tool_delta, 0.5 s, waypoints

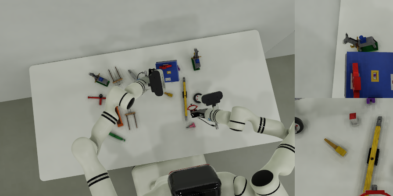R 216 1302 145, -35 91 21, 92 29 28, 17. L 38 1179 295, 41 78 47, 16 44 -88, 22. Camera 1385, -1 99 16, 100 1 0

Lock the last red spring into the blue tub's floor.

R563449477530497562483 L499500500500500500478
